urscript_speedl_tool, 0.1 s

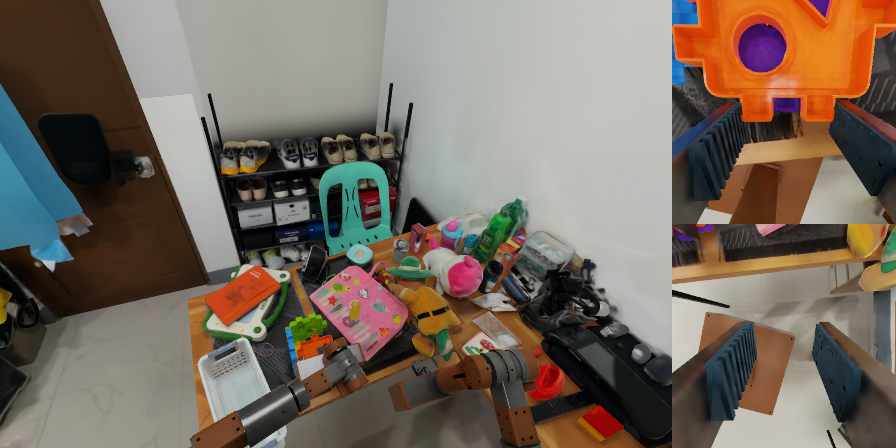R 184 738 285, -8 96 27, 96 0 28, 35. L -21 869 378, -9 97 24, 95 1 31, 53. Base. Camera 920, 1 66 75, 100 -1 0

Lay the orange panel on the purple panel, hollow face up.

speedl(in_tool([0.000, 0.000, 0.000, 0.00, 0.00, 0.00]), a=5) # right
rq_move(152) # right
speedl(in_tool([0.007, -0.016, 0.019, 0.03, 0.01, 0.03]), a=5) # left
rq_move(131) # left
set_base([0.000, 0.000, 0.00])
